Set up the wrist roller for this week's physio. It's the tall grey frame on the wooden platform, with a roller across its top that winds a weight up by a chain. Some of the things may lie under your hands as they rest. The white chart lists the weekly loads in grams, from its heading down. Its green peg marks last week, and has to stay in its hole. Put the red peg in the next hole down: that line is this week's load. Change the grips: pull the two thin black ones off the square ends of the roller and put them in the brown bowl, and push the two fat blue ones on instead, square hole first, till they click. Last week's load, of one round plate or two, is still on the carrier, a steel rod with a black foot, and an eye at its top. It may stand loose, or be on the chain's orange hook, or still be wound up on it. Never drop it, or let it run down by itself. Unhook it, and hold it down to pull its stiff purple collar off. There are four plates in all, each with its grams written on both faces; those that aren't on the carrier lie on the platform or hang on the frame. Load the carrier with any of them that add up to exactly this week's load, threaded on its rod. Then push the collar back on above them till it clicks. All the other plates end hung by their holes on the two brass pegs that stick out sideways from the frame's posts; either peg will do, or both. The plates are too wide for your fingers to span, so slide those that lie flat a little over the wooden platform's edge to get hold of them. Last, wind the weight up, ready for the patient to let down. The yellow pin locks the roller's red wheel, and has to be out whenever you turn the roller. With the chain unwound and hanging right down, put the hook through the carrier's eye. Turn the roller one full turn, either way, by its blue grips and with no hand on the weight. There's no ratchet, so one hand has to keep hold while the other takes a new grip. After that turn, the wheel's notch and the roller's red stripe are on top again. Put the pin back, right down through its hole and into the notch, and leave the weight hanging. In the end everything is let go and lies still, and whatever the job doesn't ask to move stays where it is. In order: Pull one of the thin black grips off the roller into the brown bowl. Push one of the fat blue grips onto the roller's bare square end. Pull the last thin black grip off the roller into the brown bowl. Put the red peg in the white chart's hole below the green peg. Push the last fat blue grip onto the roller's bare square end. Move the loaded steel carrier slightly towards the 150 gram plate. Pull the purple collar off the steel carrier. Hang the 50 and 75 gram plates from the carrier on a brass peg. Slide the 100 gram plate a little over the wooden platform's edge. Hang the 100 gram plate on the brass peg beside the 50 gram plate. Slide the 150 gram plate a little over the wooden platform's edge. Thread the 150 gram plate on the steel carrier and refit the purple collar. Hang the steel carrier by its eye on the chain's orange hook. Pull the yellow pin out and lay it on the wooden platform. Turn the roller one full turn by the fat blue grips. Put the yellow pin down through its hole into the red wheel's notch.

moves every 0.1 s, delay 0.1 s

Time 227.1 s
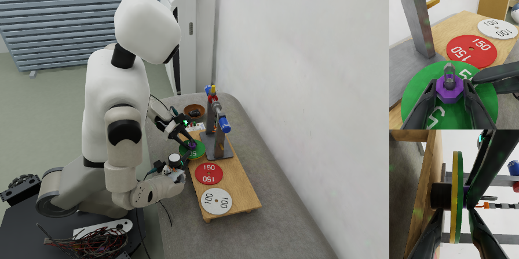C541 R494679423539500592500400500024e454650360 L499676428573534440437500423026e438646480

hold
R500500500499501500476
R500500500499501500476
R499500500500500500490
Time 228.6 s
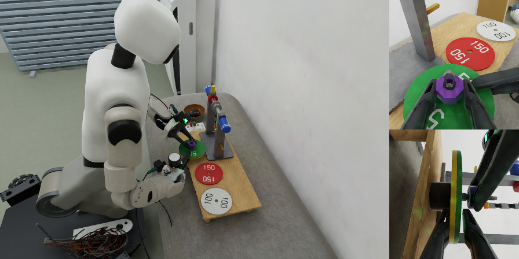C541 R494679423540500592500400500009e454650360 L498672428573534440436500423026e438645481

L500485500
L500485501
L501486500
L501486500
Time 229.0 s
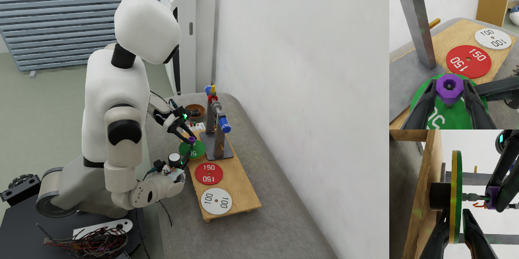C541 R494679423540500592500400500009e454650360 L498667428573535441437500423026e438644482

L501485500
L501491501
L501497501
L501499501
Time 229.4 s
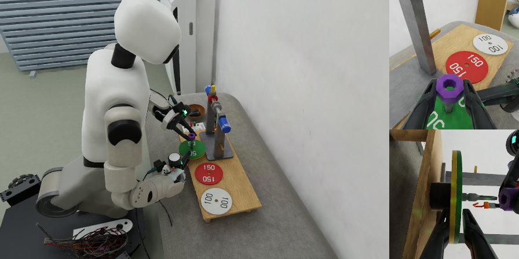C541 R494679423540500592500400500009e454650360 L498663427572534440436500423026e437644484

L501499501
L501499501
L501499501
L501499501
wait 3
L499498509500499498490e495498504
L497494523500498493490e486494512
L495494524501499492490e484493512
L496498512501500497490e491496506
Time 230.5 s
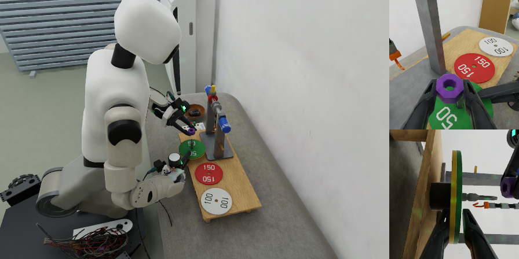C541 R494679423540500592500400500009e454650360 L498661435576528442438506422026e435642486

L498500502
hold
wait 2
L499507514502498500490e495497504
L498519545506494501490e486489514
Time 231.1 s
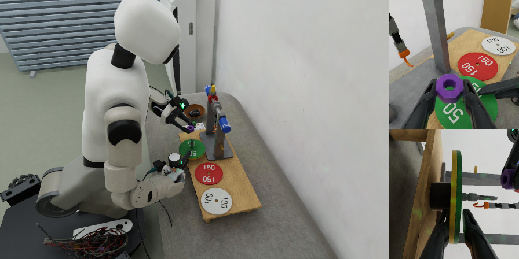C541 R494679423540500592500400500009e454650360 L497661437577528443439507421026e432640489

L494525568510492502490e480482520
L492518557509494501490e484484516
L495508526504497501490e493492507
L499502505
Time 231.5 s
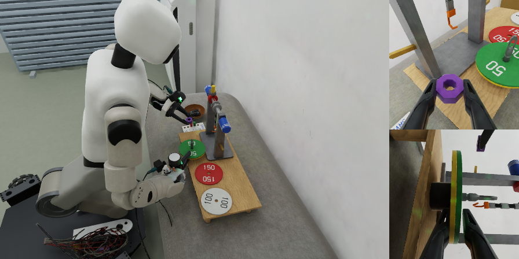C541 R494679423540500592500400500009e454650360 L496668458581534453446514417026e427636494

hold
hold
hold
R500497499
R500494499
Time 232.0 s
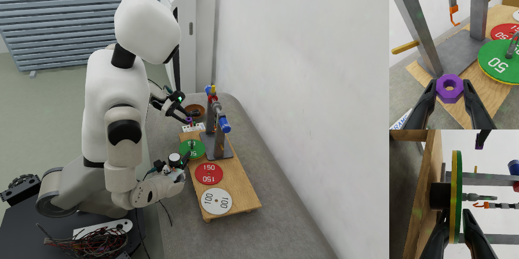C541 R494679423540501592500400501009e454650359 L496669458581535453446514417026e427636494

R500490500
R500488501
R500486500
R501484500
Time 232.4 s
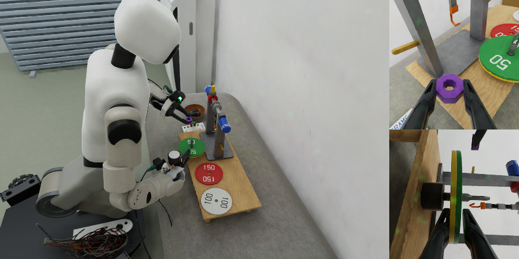C541 R493675423540502592501400502009e453649357 L496668458581535453446514417026e427636494

R501483500
R501483500
R500483500
R500483500
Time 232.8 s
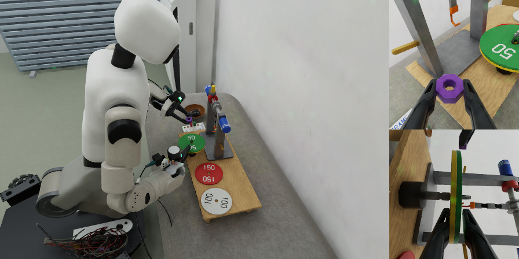C541 R494669423540502592501400502009e453648354 L496668458581535453446514417026e427636494

R501483500
R501483500
R500489500
R500495500
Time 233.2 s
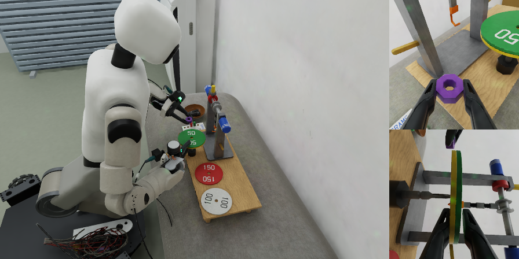C541 R494665423540502592501400501009e452647353 L496668458581535453446514417026e427636494

R501497500
R501496500
R501496500
R500497501
R500497501
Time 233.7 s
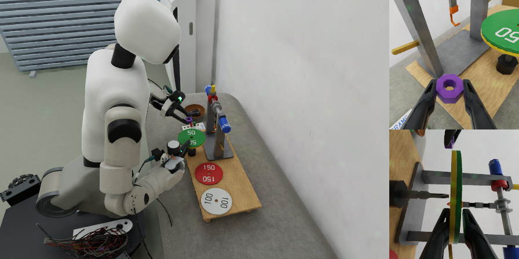C541 R494664422541501591502400500009e451647352 L496668458581535453446514417026e427636494

R500497500
R500497500
R500497500
R501497501
R501497501
R500497501
R500497500
R500497500
R501494498505503501491e498500500
R505486493513511507491e492499498
R510481483522521514491e485497497
R512482474526527519491e481496496
R512489468524529521491e481495496
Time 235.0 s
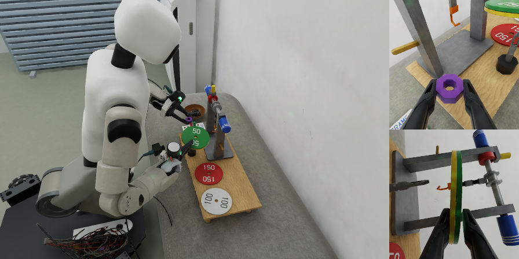C541 R497659416565489575516406471009e447646351 L496668458581535453446514417026e427636494

R510496468520526519491e483495496
R505500478513517513491e489496498
R501499492505506505491e496499499
R501497499
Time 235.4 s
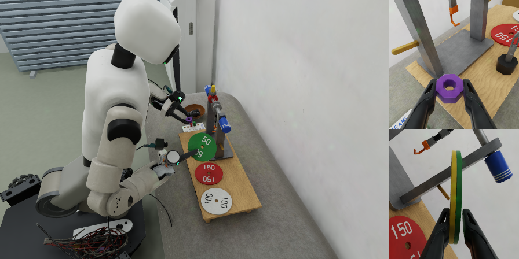C541 R500659407584491554524417449009e442645350 L496668458581535453446514417026e427636494

R501497499
R501496499
R501496500
R501497500
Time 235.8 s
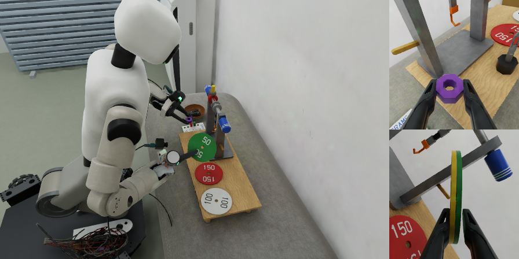C541 R500659406584491554524417449009e442645350 L496668458581535453446514417026e427636494

R501497500
R501497500
R501497500
R501497500
R501497500
R500497500
R500498499
hold
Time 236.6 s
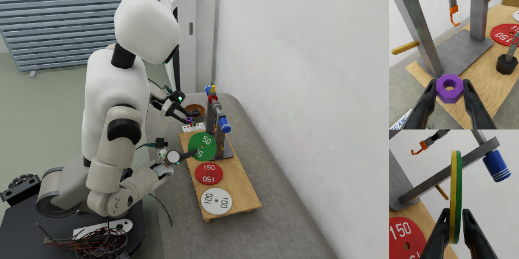C541 R500658406584491554523417449009e442645351 L496668458581535453446514417026e427636494

hold
R504499499503503502491e500502503
R516499496509511507491e502506510
R529499494516520514491e505511518
R533501494522524521491e508513525
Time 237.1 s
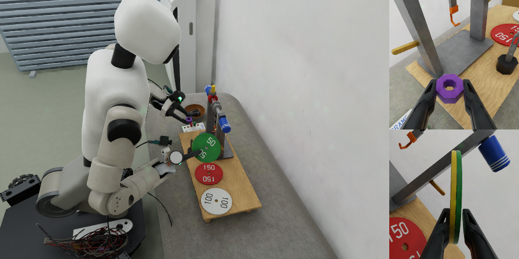C541 R507658404592495538523428434009e443647355 L496668458581535453446514417026e427636494

R530504499526523526491e509513529
R524506506528518528491e510511530
R517506513527512526491e511508528
R510504516521507521491e509505523
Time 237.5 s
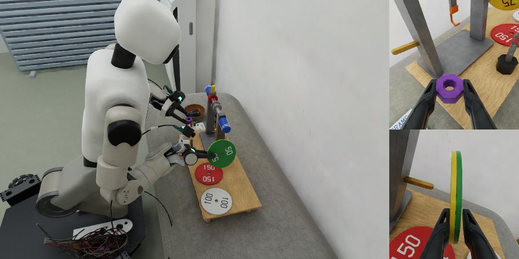C541 R517662406596525514522470407009e447651365 L496668458581535453446514417026e427636494

R504501512513503513491e506503515
R502499505505501504491e502501506
hold
hold
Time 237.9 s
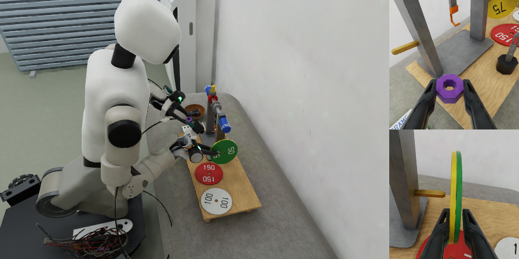C541 R518662409593534515521484404009e449652370 L496668458581535453446514417026e427636494

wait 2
R499500503
R499501506
R499501507
R499500506
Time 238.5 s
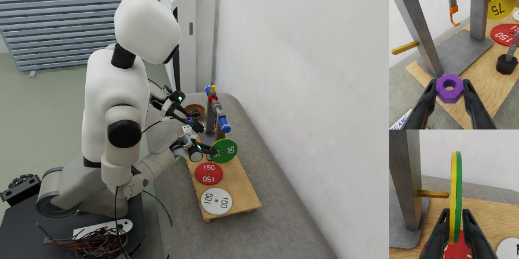C541 R518662410593533515521483404009e449653371 L496668458581535453446514417026e427636494

R498501506
R498501505
R499501505501500501491
R499501504
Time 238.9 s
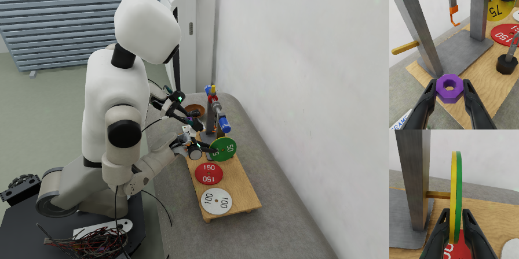C541 R518662412593534515521484404009e449653373 L496668458581535453446514417026e427636494

R499501504
R499501504
R499500504
R499500503
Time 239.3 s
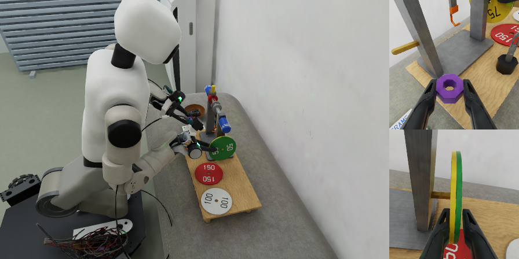C541 R517662414593534515521484404009e449653374 L496668458581535453446514417026e427636494

R499501503
R499501503
R499500504501499500491
R499500504
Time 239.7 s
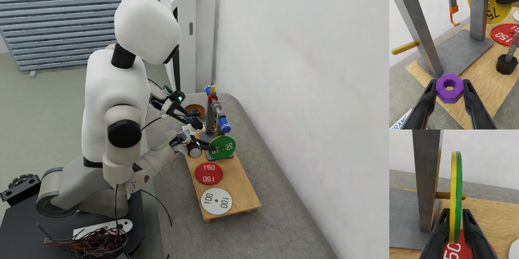C541 R517663415593534516522485404009e449653375 L496668458581535453446514417026e427636494

R499501504
R499501503
R500500503
hold
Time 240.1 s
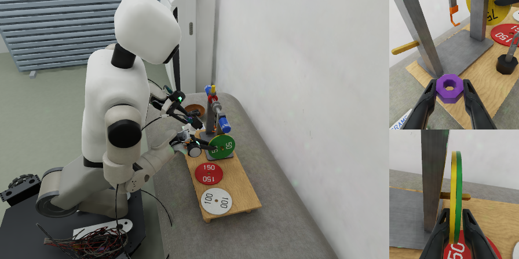C541 R517663416593534516522485404009e449653375 L496668458581535453446514417026e427636494

hold
hold
hold
R499500500500500500514
R500500500500500500505
